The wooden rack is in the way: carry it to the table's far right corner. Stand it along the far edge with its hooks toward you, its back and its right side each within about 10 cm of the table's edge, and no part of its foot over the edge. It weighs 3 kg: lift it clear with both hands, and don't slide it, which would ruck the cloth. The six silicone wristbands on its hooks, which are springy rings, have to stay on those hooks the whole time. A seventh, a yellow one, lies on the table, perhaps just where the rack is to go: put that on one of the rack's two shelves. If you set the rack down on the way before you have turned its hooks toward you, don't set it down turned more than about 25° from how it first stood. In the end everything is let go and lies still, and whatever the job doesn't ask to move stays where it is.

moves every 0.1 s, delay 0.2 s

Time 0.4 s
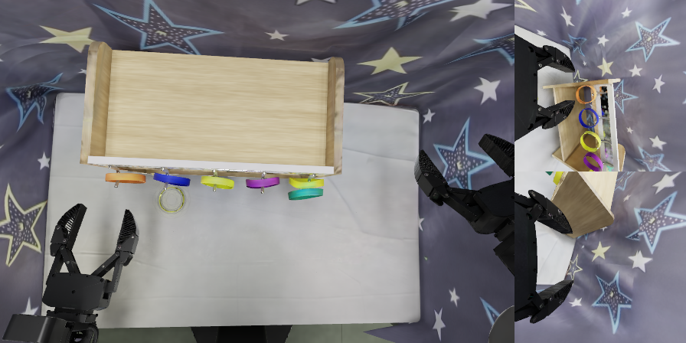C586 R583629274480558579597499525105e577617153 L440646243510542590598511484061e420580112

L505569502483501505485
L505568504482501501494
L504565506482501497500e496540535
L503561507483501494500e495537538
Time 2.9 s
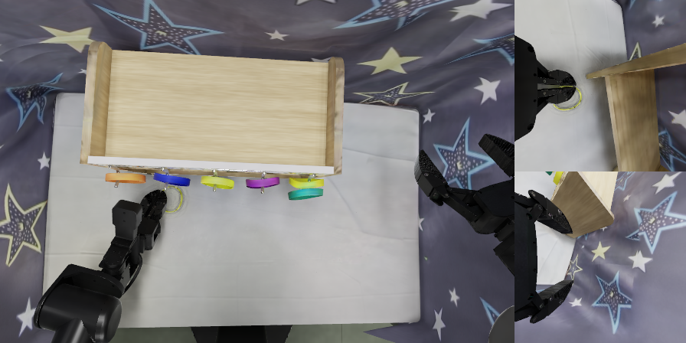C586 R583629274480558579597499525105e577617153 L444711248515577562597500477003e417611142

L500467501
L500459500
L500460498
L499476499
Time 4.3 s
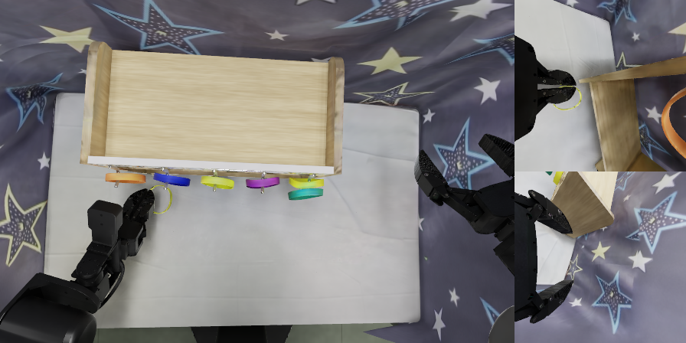C586 R583629274480558579597499525105e577617153 L440691249515577561597500477003e412605137

L454450516503501502498
L460445524504501500498
L464443529505500500498
L471440534507500499498
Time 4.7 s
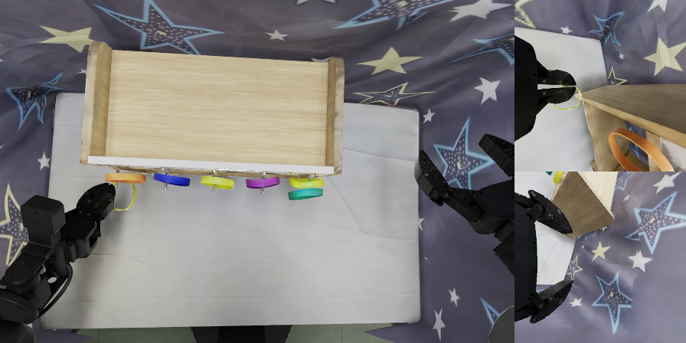C586 R583629274480558579597499525105e577617153 L422670254517576563596500474003e402599136

L478437537509500498498
L485436538510500497498
L491435539512500496498
L499435538513500495498
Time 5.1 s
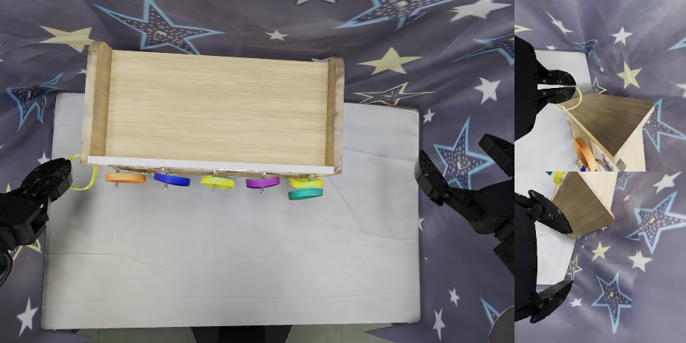C586 R583629274480558579597499525105e577617153 L413646267520569570596499473003e398601143

L505436537513501494498
L516439537513503494498
L524442536513504495498
L541455532510508496498
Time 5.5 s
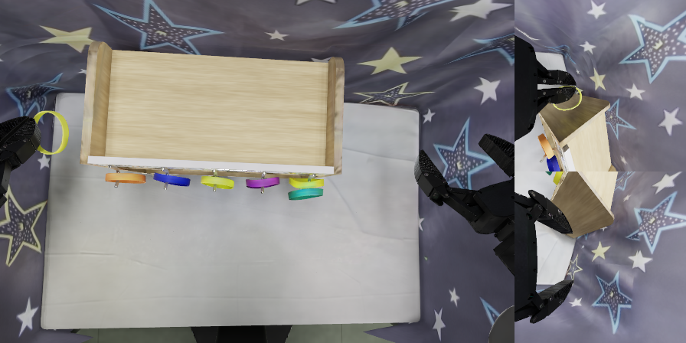C586 R583629274480558579597499525105e577617153 L415622281526554580596496471003e397606155

L553466529507511498498
L562486522502514501498
L567499517499515503498
L568515511496516505498
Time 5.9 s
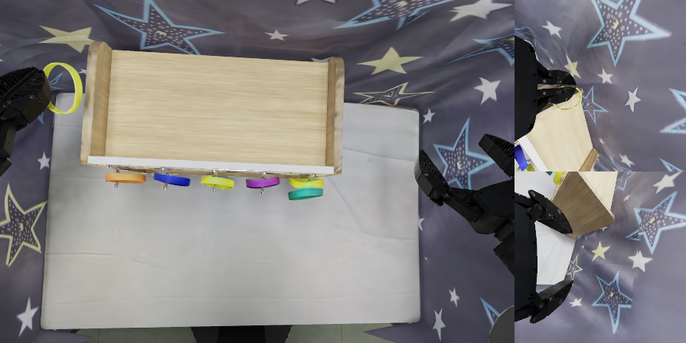C586 R583629274480558579597499525105e577617153 L434609293538545580591497458003e395608172

L567522508494516506498e492488547
L554533505494514506498e493488536
L544538504495512505498
L527533500496507503498
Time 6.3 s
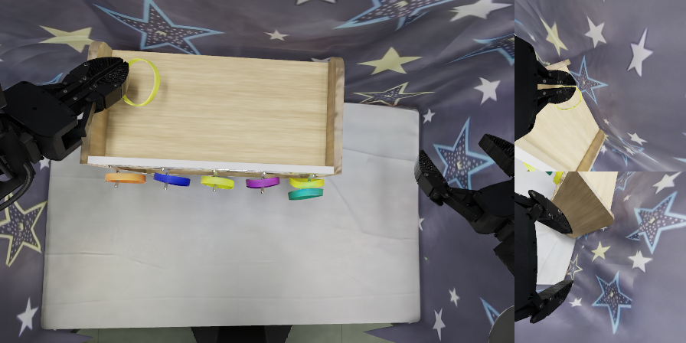C586 R583629274480558579597499525105e577617153 L459617297550554568580500440003e393607188

L514521499498503501498
L503511500500501501524
L501507499500501500524
L500504500499500500520
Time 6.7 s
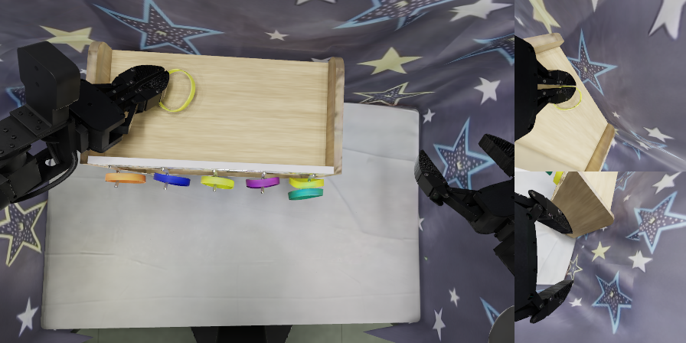C586 R583629274480558579597499525105e577617153 L467627297553557563576500435006e393606193

L500503500499500500508
hold
hold
hold
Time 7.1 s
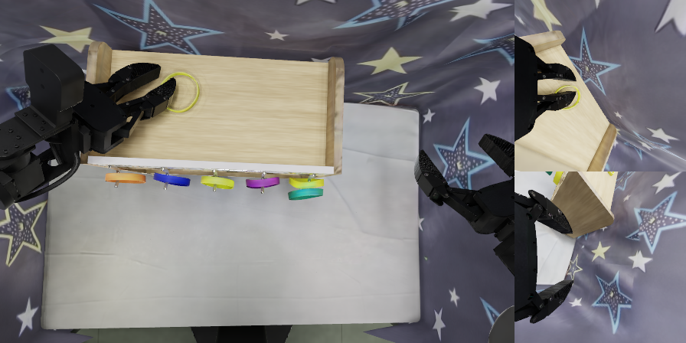C586 R583629274480558579597499525105e577617153 L466627297553557562576500435025e393605192

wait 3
R498502500500500498500 L498492500501499500500
R496504499500500496500 L497484500
R490510497499499492500 L483468500505494501500
R486515496499498489500 L469458501509488501500
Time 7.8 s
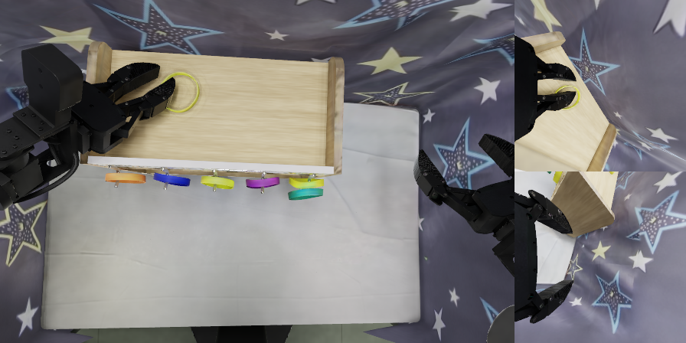C586 R583629274482559579597496525105e577616151 L466625296553558562576500435025e393606191

R477521493499496486500 L455461497512484502529
R474525489499496483500e513481472 L447469494513482503529e492500459
R469528486500496482500e516478472 L442481489512480505522e491496447
R469530484500495481500 L440490486511480507509
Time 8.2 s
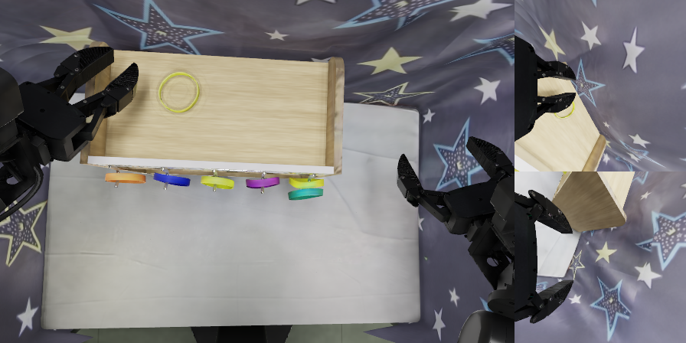C586 R578636272494561579593475526105e579612144 L449609297535547581588512454046e393607182

R467531482500494482460 L442505479510481510500
R468532482501494483460 L445516474509482512500
R468532481503494484460 L456535467504485515500
R469532481504494483468 L464545464502486518500
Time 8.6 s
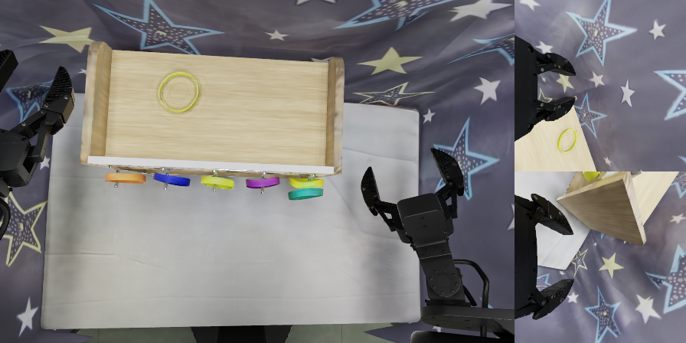C586 R569646267507557582581449528086e584605136 L424607290504534594594531485054e392602160

R469533480504494483484 L479555462500491520500
R468532481505493484492 L488561461498494520500
R470531482506493485500 L498564462497497520500
R471531483507492485500 L506564464498499521500
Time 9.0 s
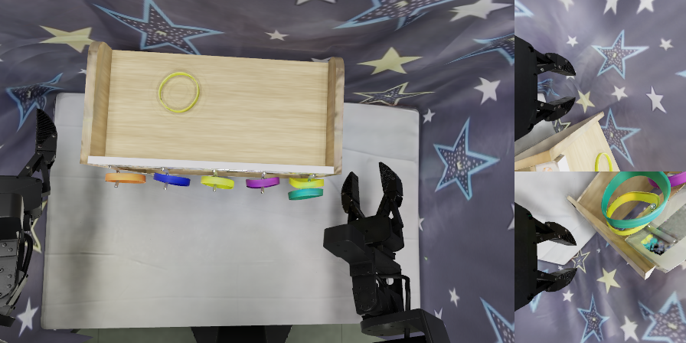C586 R558656260515546588563427527054e585603135 L412624277479526594582558502054e391595144

R472530484508492485500 L517562467499503522500
R472530486508491485500 L525560469499506521500
R472530488509491486500 L532555474501508520500
R472529489509490486500 L536553477502510520500
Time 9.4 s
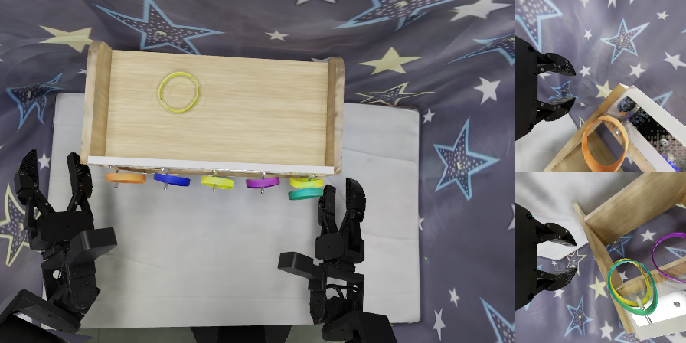C586 R548667254513530594542412522054e582606136 L416647264473518595559581501054e392595144

R472529492509490486500 L540551480503513520500
R473529494510490486500 L542549483503514520500
R473528498510489486500 L542547488503516519500
R473528499509489486500 L542546491504517518500
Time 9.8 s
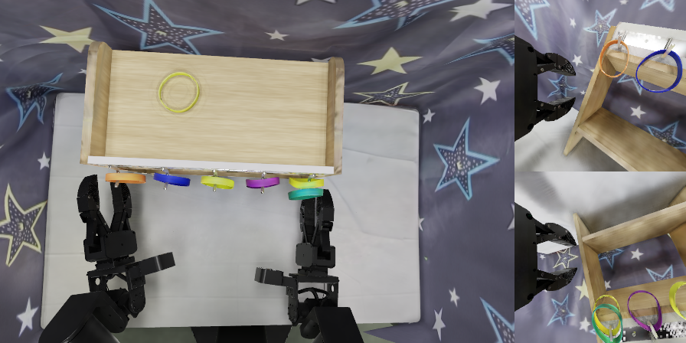C586 R537677251505513599521403512054e577612142 L432666256486507599532595498054e398604150

R477522502507491488500 L537543495504518517500
R480519504506493491500 L536541498504518516500
R487512504504495494500 L523528501504513512500e518515516
R492508503502497496500 L515518502502508507500e514510510
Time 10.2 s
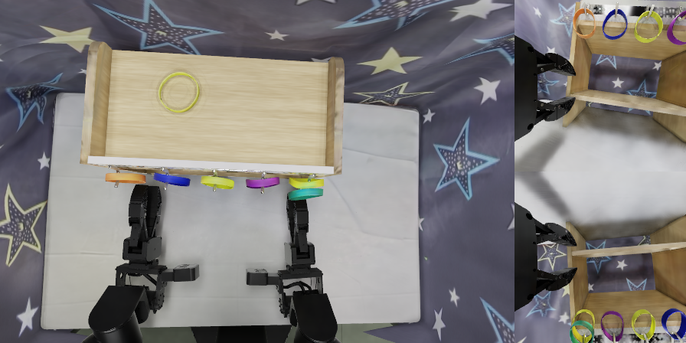C586 R528686250493502600504400502054e570618150 L448684254511501599506600498054e405612157

R496503502501498498500 L505509501501503503500
R498501501e502502506 L501502501
hold
hold
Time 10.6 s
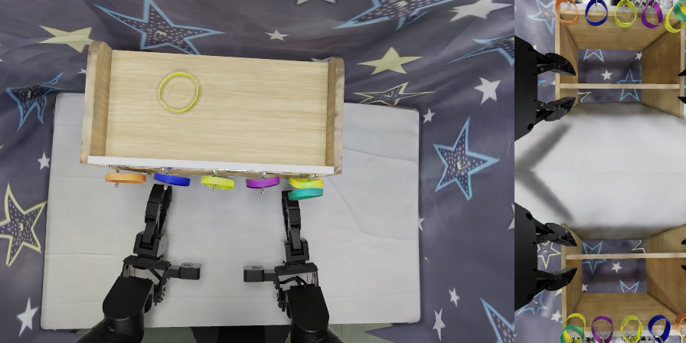C586 R526688251490501600500400501054e568619154 L451688254518500598500600500054e409616161

hold
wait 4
R499500508 L503500506500503500500
R499500515 L505500511500505500500
R497501532 L507500526500511501500
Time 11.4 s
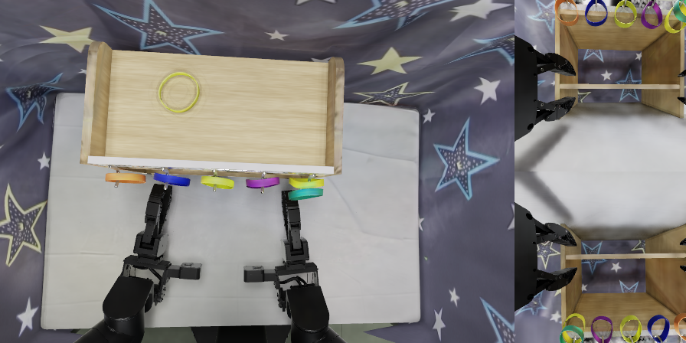C586 R525688252490500599500400500054e568620156 L452688255520500598501600500054e408616163

R495502544500498500500 L512500536500516501500
R495499552 L511497543501518501500
R496499552 L513498543501518501500
R496499539501499500460e498505532 L508499532501513501460
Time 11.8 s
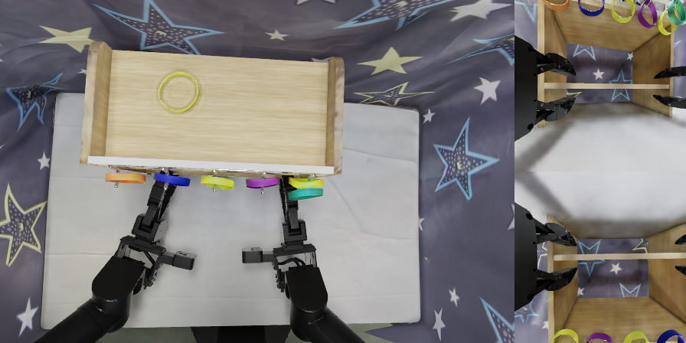C586 R524688267488500599500400500054e567622164 L457688266539500592501600499054e405615172

R498499526501499500460e502502524 L504499522501508501460
R498501511500498499460 L501501509500504501460
R498501503499499500474 L499500505500501501473
R499500500500500500486 L500499501500500500485
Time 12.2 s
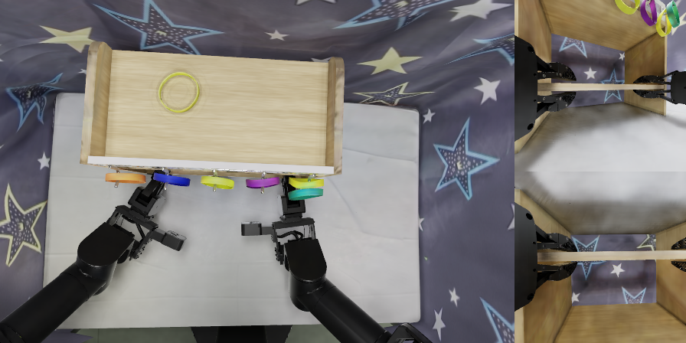C586 R522688279487500599500400500014e566624173 L460688276551500586500600500016e404615182

R499500500500500500486 L500499501500500500487
R499500500500500500486 L499499501500500500487
L499499501500500500487
L500499501
hold
R500498500 L500496501
R500496500 L500494500
R499489500 L500488500
